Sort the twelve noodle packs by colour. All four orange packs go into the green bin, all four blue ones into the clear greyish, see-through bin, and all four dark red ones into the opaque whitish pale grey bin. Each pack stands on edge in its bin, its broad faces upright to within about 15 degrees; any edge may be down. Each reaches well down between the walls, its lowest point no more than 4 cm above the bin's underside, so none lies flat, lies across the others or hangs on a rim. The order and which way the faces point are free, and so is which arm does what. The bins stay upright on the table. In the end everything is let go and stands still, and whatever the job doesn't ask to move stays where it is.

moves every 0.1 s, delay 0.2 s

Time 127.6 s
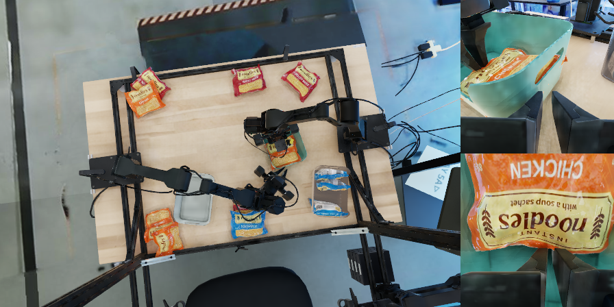C581 R548861319517598486406511468003 L554853289561536571575503434009

R501492497486501495500
R501490497485502495500
R502490496485502495500
R502488496487501496500
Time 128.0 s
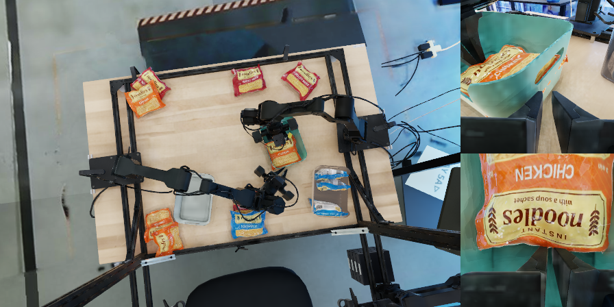C581 R549858319522592468406512469003 L554853289561536571575503434009

R501486496490501497500
R501484495493500498500
R502483495494500498500
R501490497496501499500
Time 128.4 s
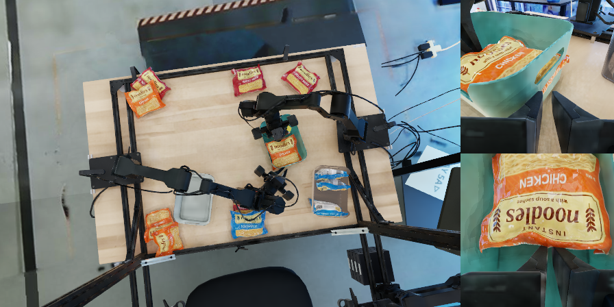C581 R549853318526585454406511469003 L554853290561536571575503434009

R499496498
hold
L500500497
L500501498
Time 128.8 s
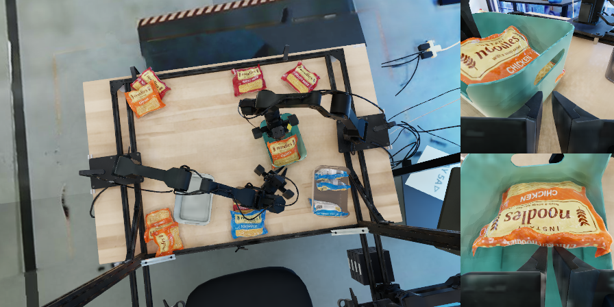C581 R549850316526582450406511468003 L554853291560535572576503435009

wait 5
R502497498
R502494496499500499500
R502493494
R501492493
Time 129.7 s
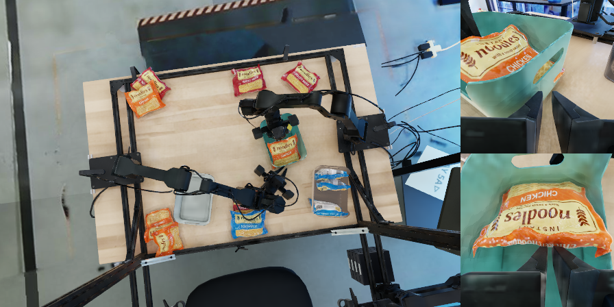C581 R549849316527582450406511468003 L554853290560535572576503435009

R502490491
R503488490
R505488488
R505488488501499501500
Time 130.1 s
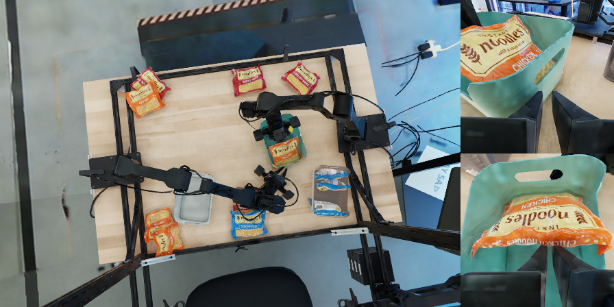C581 R550846313527582449406512468003 L554853290560535572576503435009

R504490488503499501500
R503493490503500501500
R503496492503500501500
R502497495
